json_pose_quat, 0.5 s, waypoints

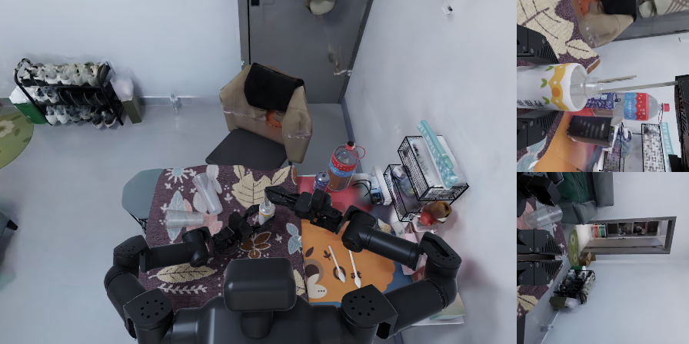R 479 -58 258, 50 86 -13, 86 -50 0, 7. L 483 -61 76, 63 -73 -26, -76 -65 0, 63. Camera -90 5 1245, 55 -2 -83, -3 -100 1
{"right": {"position": [0.479, -0.058, 0.258], "rotation": [0.331, -0.650, -0.374, -0.573], "gripper": 0.007}, "left": {"position": [0.483, -0.061, 0.076], "rotation": [0.254, 0.721, -0.333, 0.552], "gripper": 0.063}}

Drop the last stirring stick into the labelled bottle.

{"right": {"position": [0.476, -0.062, 0.227], "rotation": [0.332, -0.652, -0.373, -0.571], "gripper": 0.000}, "left": {"position": [0.483, -0.061, 0.077], "gripper": 0.059}}
